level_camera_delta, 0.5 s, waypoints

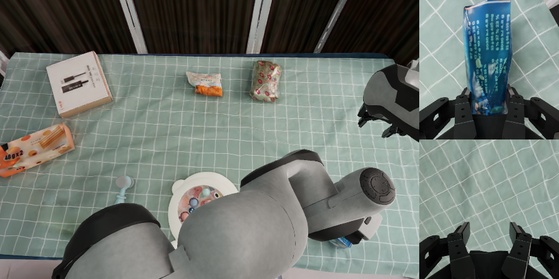R 447 721 346, -1 100 0, 87 1 -49, 56. L 297 838 129, 0 100 -1, -66 -1 -75, 41. Camera 873, 0 92 40, 100 0 0

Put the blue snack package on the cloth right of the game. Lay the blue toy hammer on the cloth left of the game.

R500500500 L501500501501500500540
